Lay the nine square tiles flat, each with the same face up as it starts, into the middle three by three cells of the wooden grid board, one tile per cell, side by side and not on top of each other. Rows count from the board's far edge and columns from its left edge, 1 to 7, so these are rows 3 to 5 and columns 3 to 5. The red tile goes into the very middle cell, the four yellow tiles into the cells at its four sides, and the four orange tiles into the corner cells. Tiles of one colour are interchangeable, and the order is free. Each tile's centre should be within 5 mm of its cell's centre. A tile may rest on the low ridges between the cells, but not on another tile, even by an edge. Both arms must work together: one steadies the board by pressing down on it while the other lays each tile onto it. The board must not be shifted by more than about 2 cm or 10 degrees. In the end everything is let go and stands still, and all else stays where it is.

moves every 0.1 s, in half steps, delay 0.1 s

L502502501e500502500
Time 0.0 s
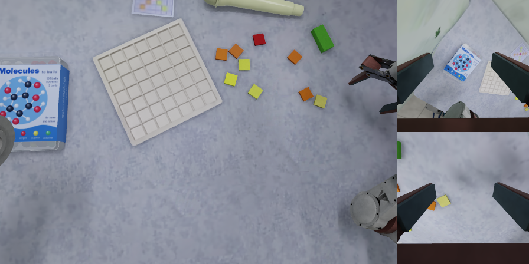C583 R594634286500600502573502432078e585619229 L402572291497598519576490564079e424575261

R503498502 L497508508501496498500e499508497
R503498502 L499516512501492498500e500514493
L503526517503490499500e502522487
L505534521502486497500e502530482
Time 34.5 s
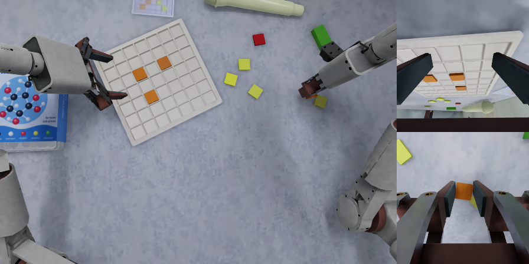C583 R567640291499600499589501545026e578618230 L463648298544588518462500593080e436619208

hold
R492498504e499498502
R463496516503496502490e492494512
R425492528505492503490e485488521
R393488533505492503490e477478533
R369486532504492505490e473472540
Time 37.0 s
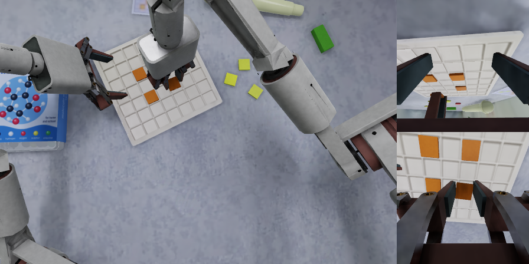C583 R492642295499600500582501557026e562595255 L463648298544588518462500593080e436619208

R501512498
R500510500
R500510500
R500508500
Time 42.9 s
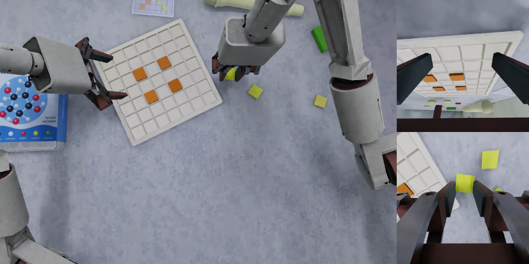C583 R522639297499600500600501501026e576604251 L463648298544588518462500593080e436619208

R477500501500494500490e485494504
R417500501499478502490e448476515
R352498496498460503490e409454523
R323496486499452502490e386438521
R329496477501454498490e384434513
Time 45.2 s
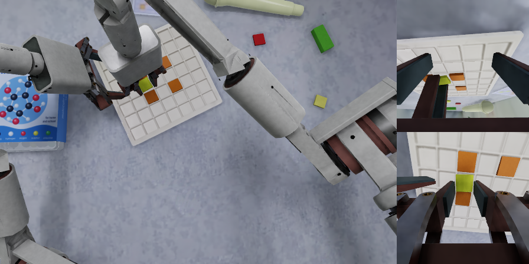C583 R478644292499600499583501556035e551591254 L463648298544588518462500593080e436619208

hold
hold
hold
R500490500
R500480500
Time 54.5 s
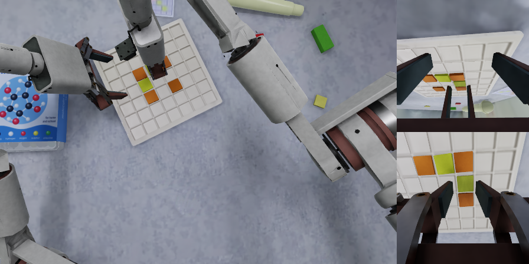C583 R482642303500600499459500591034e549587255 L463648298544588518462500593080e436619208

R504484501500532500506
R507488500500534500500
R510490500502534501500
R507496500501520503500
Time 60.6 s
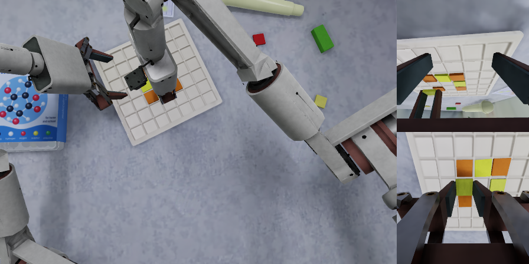C583 R487642290499600500455500590024e558595254 L463648298544588518462500593080e436619208

R501510498
R500510500
R500510500
R500508500
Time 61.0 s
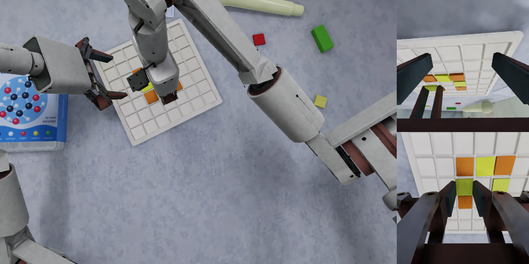C583 R487643290499600500455500589024e559596253 L463648298544588518462500593080e436619208

R500506500
R500504500500500500511
R500502500500500500511
R500500500500500500507
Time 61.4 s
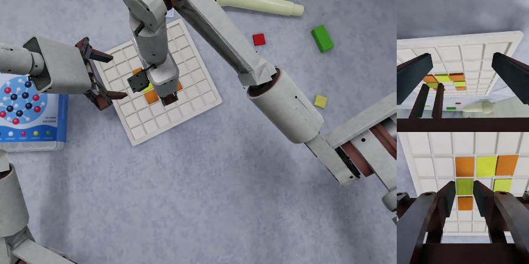C583 R487644290499600500455500590033e559596253 L463648298544588518462500593080e436619208

hold
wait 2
R500490500
R500480500
R502480501500516500507
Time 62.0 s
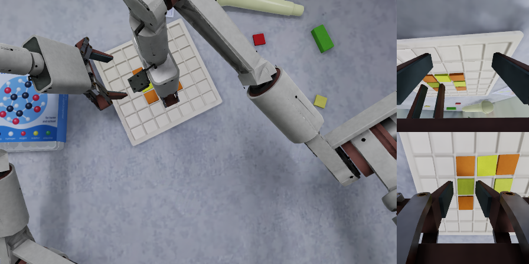C583 R487643290499600500455500589034e559596253 L463648298544588518462500593080e436619208

R504482501500532500507
R507486497500534500500
R509488497500534500500
R506494499500518500500
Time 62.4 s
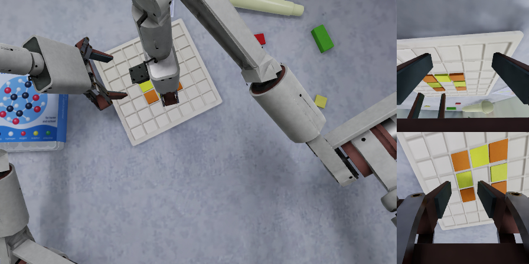C583 R489640290500600500477500597040e558596253 L463648298544588518462500593080e436619208

hold
hold
hold
R504496501e502504497
R520490509499502504500e510514490
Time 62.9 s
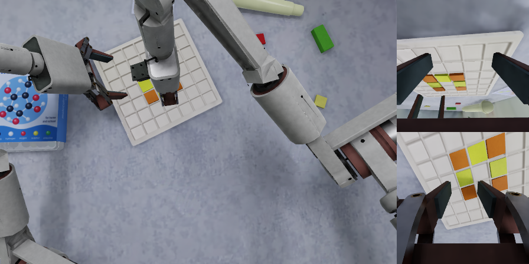C583 R490639291500600500482500598040e559598251 L463648298544588518462500593080e436619208

R545484519502504508500e520530478
R575482525503510509500e528542466
R607484527503516509500e532550457
R643492528503524507500e538552448
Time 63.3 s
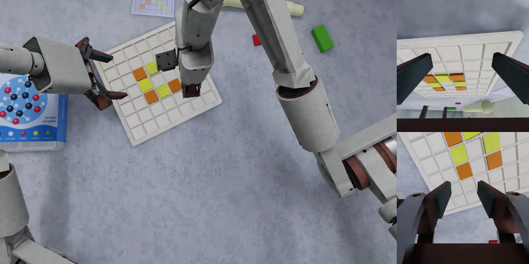C583 R506635296494600503488496599040e563604245 L463648298544588518462500593080e436619208

R673502517502530504500e543554445
R695512498499534502500e545550441
R704520478495538497500e542544442
R695522459493538493500e540538445
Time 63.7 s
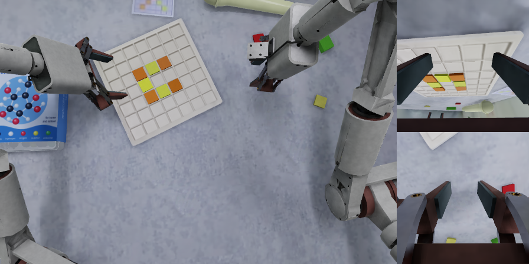C583 R542636297494600504509496600040e571614235 L463648298544588518462500593080e436619208

R666520449493534495500e536530452
R626516451493528495500e527522460
R574510466495516497500e516512477
R525504488e506504492
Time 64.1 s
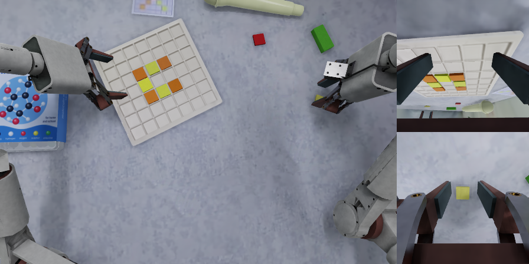C583 R575640287499600500532500595040e577619226 L463648298544588518462500593080e436619208

R504500498
hold
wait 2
R504510498
R507520493
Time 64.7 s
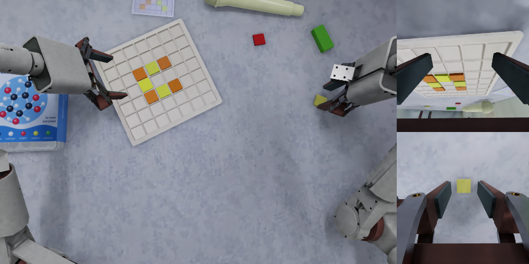C583 R576641287499600500532500595040e578620225 L463648298544588518462500593080e436619208

R505514493
R501514498
R500518500
R501512498
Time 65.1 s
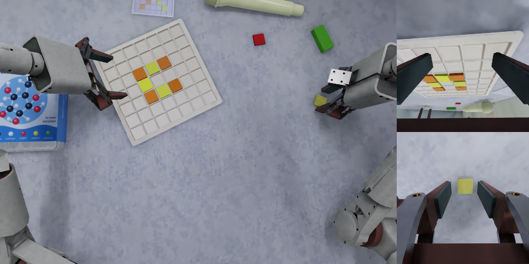C583 R577644286499600500532500595040e578621222 L463648298544588518462500593080e436619208

R501508498
R500508500
R500508500
R500506500
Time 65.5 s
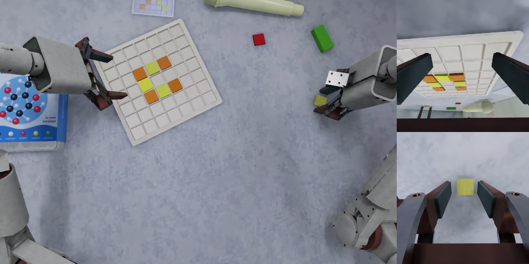C583 R577646286499600500532500595040e578622221 L463648298544588518462500593080e436619208

R500504500500502500481
R500502500500502500481
R501500498500500500488
hold
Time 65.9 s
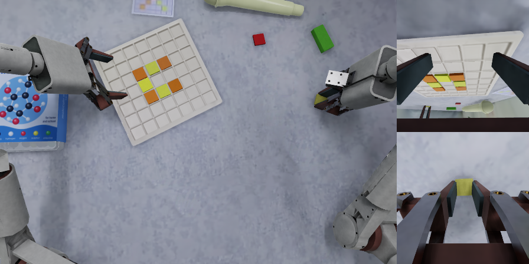C583 R577646286499600501533500595023e578622220 L463648298544588518462500593080e436619208

hold
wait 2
R498490499500500500507
R500480500
R498476503500516500500
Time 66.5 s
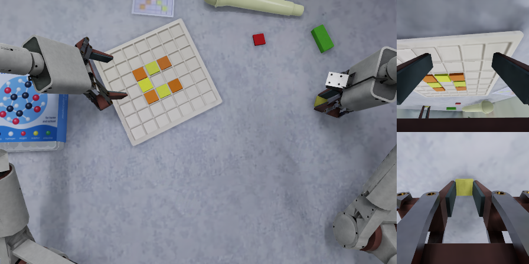C583 R577645285499600499533501594024e577621221 L463648298544588518462500593080e436619208

R495474504500532500500
R489476502502534501500
R486480503502534501500
R491490503500518500500
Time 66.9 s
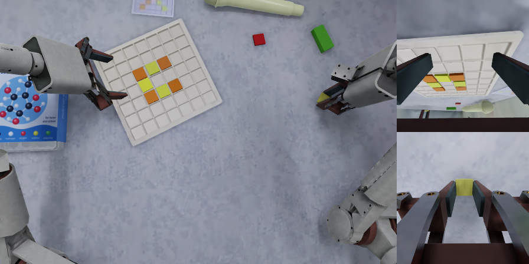C583 R575640286499600500556500583024e574620224 L463648298544588518462500593080e436619208

R496498502
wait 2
R496498502e499500502
R482496512502500501500e497496505
R465494522503502502500e495494511
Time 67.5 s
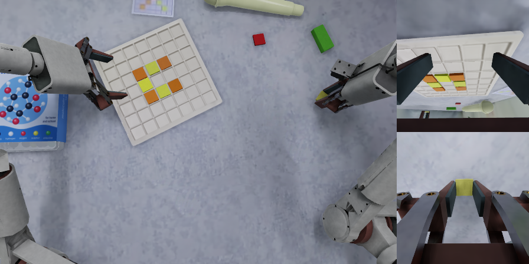C583 R574639287499600500557500582024e572619225 L463648298544588518462500593080e436619208

R448492530503502502500e491490516
R431490537505500503500e488488521
R417490540505502503500e487484525
R405488539505502503500e484482530
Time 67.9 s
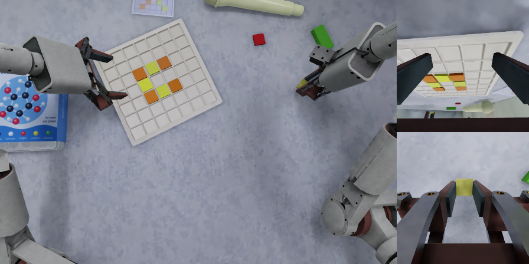C583 R561638293497600503559500581024e570617229 L463648298544588518462500593080e436619208

R396486538504502505500e482478534
R388486532502504504500e482474536
R385486526502506504500e482472536
R387490520501508503500e482472536
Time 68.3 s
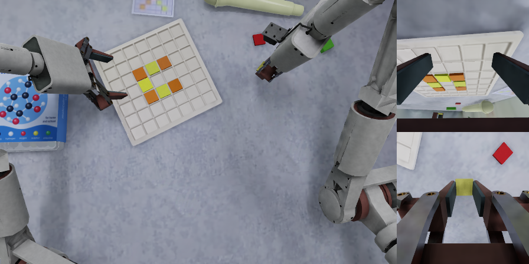C583 R538635301493600505563500578024e566612236 L463648298544588518462500593080e436619208

R390494512499510502500e481468538
R395496505497512501500e482468536
R403498499497514501500e482466536
R413504496497516498500e485468533
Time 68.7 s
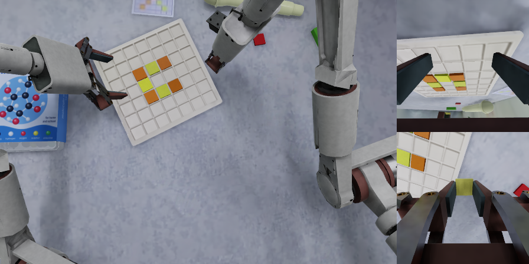C583 R514634303492600505570503571024e562605244 L463648298544588518462500593080e436619208

R424508491496518495500e483466532
R435510492496518495500e484468530
R447512493496518495500e486468527
R457512495496520495500e489470524
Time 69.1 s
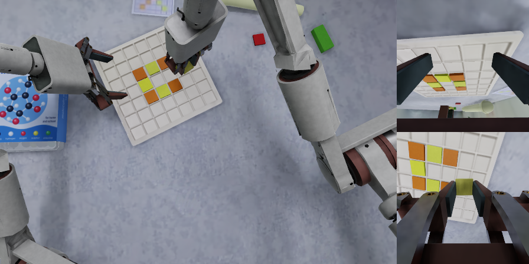C583 R498636301495600502580503560024e559598250 L463648298544588518462500593080e436619208

R466512496496518495500e490474522
R476510496498516496500e492478519
R482508498499514494500e494482513
R488508499499510494500e493486510
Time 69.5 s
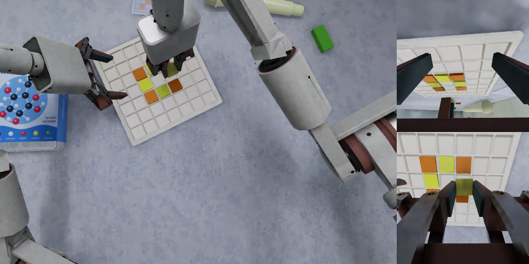C583 R490639300499600500588501547024e557593255 L463648298544588518462500593080e436619208

R493504500e498494506
Re502498501
hold
hold
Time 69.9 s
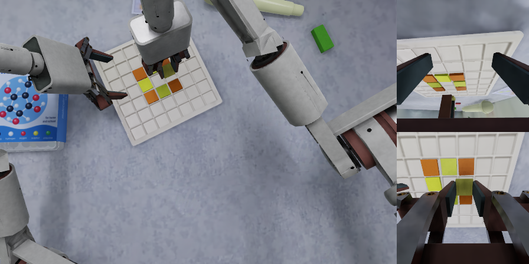C583 R489639300500600499589500545024e557592256 L463648298544588518462500593080e436619208

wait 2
R504510501
R509518501
R510518500
R506512499
R501510498
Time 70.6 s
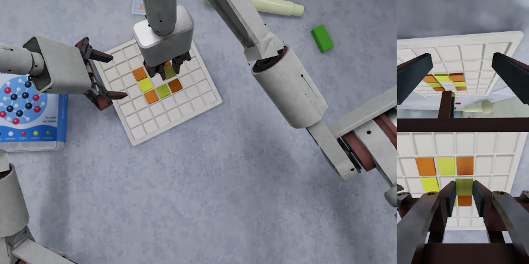C583 R490642300500600499589500545024e557593255 L463648298544588518462500593080e436619208

R500510500
R500510500
R500508500
R500506500
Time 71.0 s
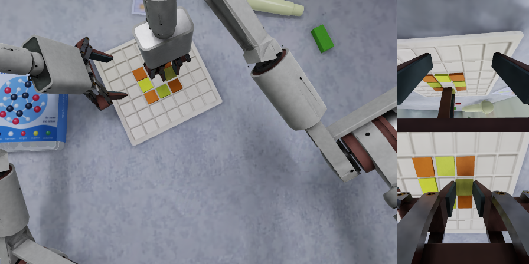C583 R490644300500600500589500545024e558594255 L463648298544588518462500593080e436619208

R500504500500502500514
R500502500500502500511
R500500500500500500506
hold
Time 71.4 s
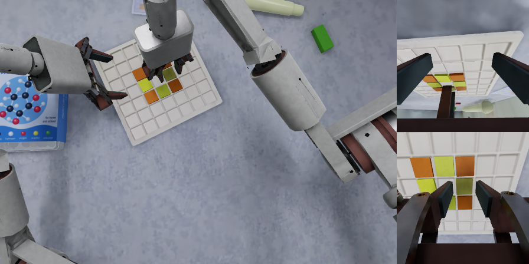C583 R490644300500600500589500545035e558594255 L463648298544588518462500593080e436619208

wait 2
R500490500
R501480498
R502480501500516500506
R503482502500532500506
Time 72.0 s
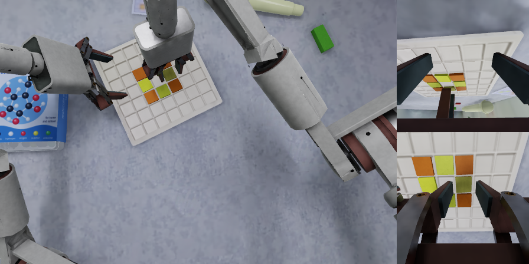C583 R491643300500600500591500542035e558593255 L463648298544588518462500593080e436619208

R509484504499532502500
R509486504501528503500
R505494503500514500500
hold
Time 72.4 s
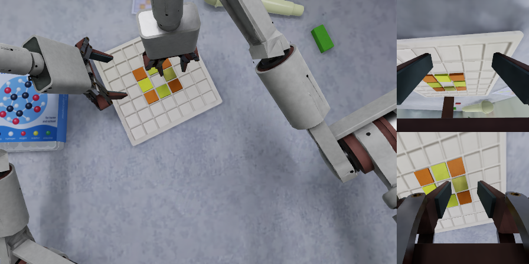C583 R492639300499600499598501521039e557593255 L463648298544588518462500593080e436619208

hold
hold
hold
R512498508e506504499
R538496529502498501500e516510499
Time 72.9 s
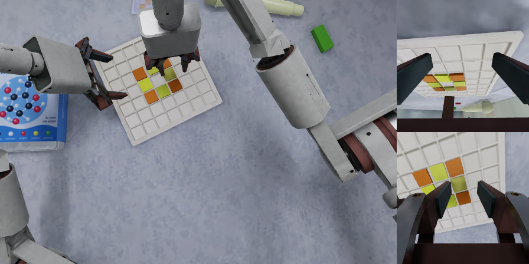C583 R492639301499600499598501521039e558594255 L463648298544588518462500593080e436619208

R576496552e531518497
R613498565501500503500e542522495
R638500568e551526493
R652504558e551524493
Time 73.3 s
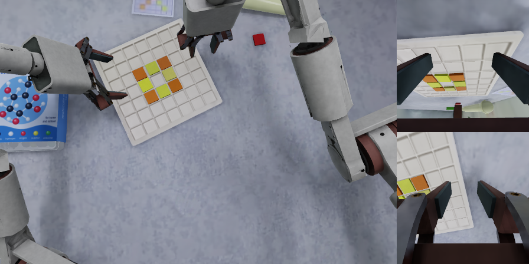C583 R512638313498600501597501524039e564597254 L463648298544588518462500593080e436619208

R648508546498504499500e546522493
R625508530498506499500e538516494
R577506514e525510495
R528504505e508504498
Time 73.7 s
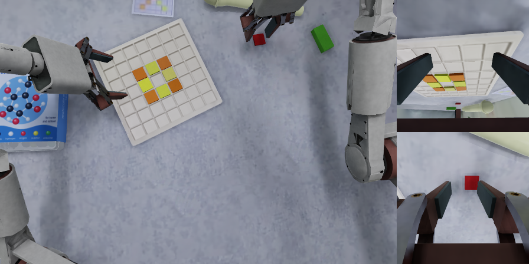C583 R542640322499600500598501521039e572601253 L463648298544588518462500593080e436619208

R504500501
hold
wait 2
R497512501
R494522498500502500500
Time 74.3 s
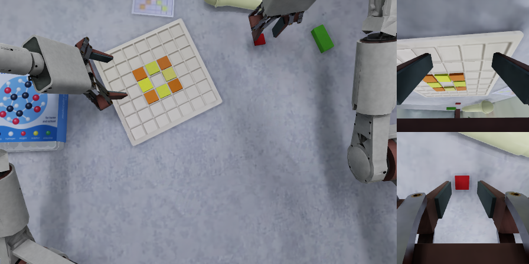C583 R542640322499600500598501521039e574601252 L463648298544588518462500593080e436619208

R497514498
R498514499
R500518500
R501512498
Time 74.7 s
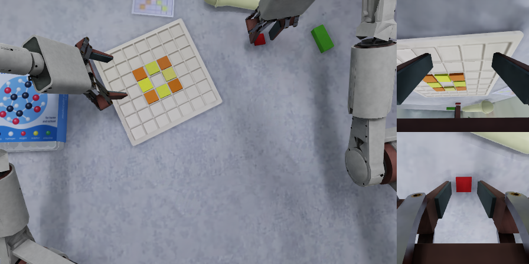C583 R542644322499600500598501520039e573602251 L463648298544588518462500593080e436619208

R500508500
R500510500
R500508500
R500506500
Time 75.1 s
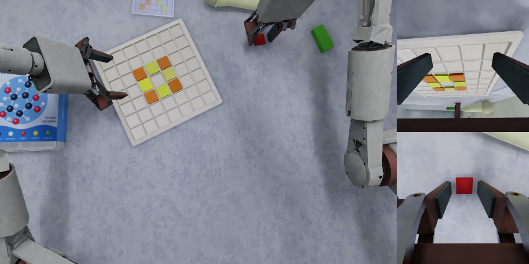C583 R542646322499600500598501520039e573603250 L463648298544588518462500593080e436619208

R500504500498500499481
R500502500498500499481
R500500500500500500489
hold
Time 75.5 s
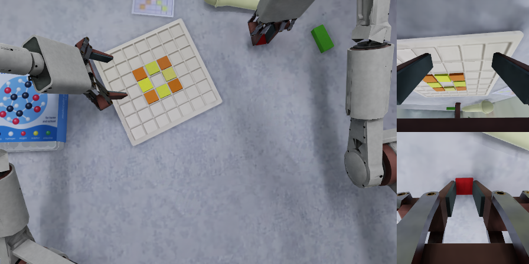C583 R542646322500600500598500519024e573603251 L463648298544588518462500593080e436619208

hold
hold
R500490500
R498480499
R498476499500484500500
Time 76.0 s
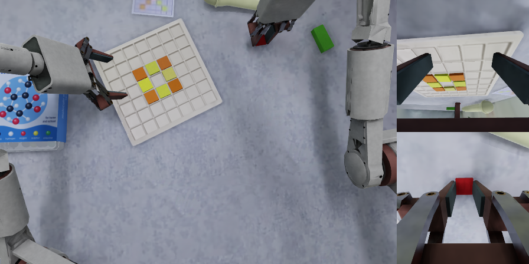C583 R542645322500600499598501520024e573603251 L463648298544588518462500593080e436619208

R496474499500468500500
R494478498503468499500
R491480499503470499500
R496490499500484500500
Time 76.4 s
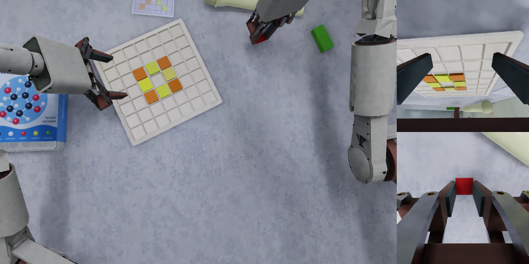C583 R540640321499600500591501541024e574601253 L463648298544588518462500593080e436619208

hold
hold
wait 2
R481498496e493496503
R429496487502498501500e475490505
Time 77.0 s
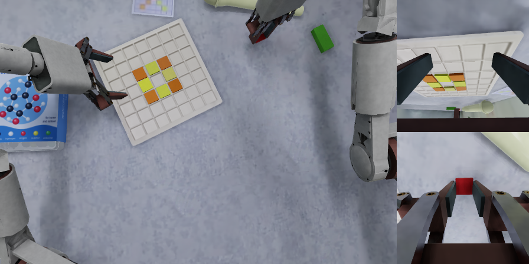C583 R539640321499600500590501545024e572600254 L463648298544588518462500593080e436619208

R372494471e457482507
R334494449501496503500e441474508
R326494432e437470508
R338498421e435468506
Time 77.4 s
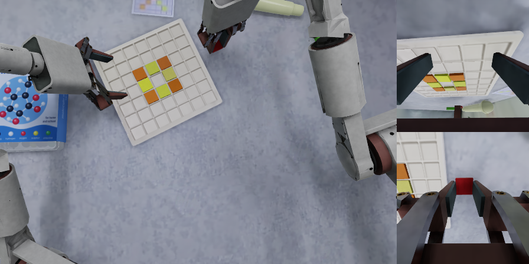C583 R505638310497600500589503545024e563596255 L463648298544588518462500593080e436619208

R365502422499500497500e440468503
R401506432499502494500e453472502
R445504460e470482501
R480500486e488494499
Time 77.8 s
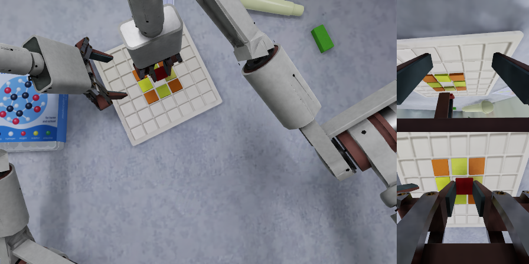C583 R484639297499600499589501545024e554591255 L463648298544588518462500593080e436619208

hold
hold
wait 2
R504510501
R511522502
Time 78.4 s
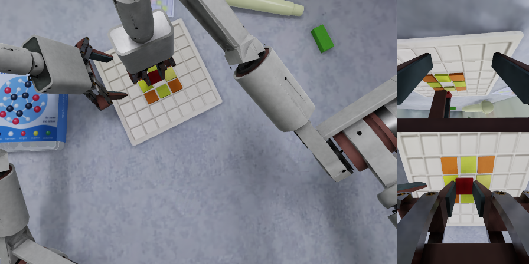C583 R483639296499600499589501545024e553590255 L463648298544588518462500593080e436619208

R509518501
R506512499
R501510498
R500508500
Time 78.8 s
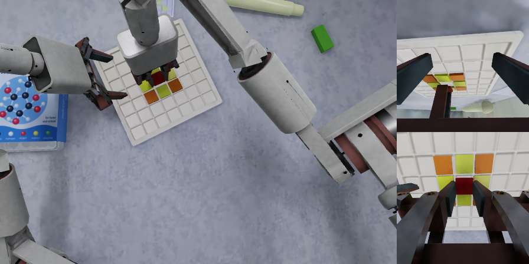C583 R484643296499600500589501545024e554592254 L463648298544588518462500593080e436619208

R500506500
R500504500500500500511
R500502500500500500511
R500500500500500500507
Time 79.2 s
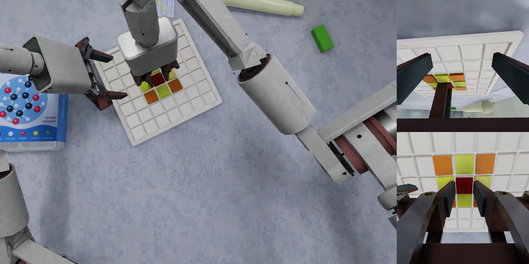C583 R484643296499600500589501545030e554592254 L463648298544588518462500593080e436619208

hold
hold
hold
R500490500
R500480500
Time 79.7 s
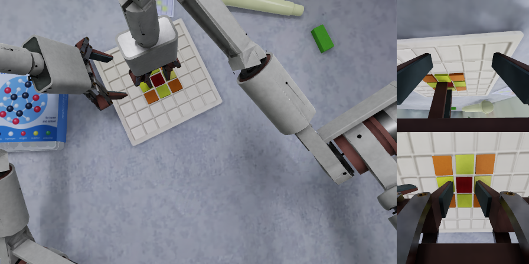C583 R484643296499600500589501545034e554592254 L463648298544588518462500593080e436619208

R500474500500500500522
R500472500500500500522
R499472502500500500528
R499472502500500500517
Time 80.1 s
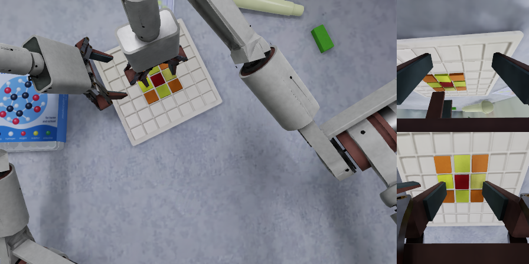C583 R485638296500600499589500545060e554590256 L463648298544588518462500593080e436619208

R499472502500500500510
R497472501
R500484500
R500496500
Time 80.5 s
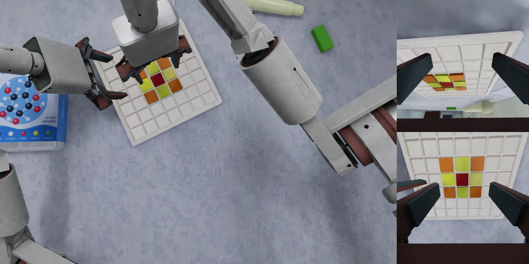C583 R485633296500600499589500545070e553588257 L463648298544588518462500593080e436619208

hold
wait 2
L497470501e497496515
L494412498e497484544
L493402500e498480549
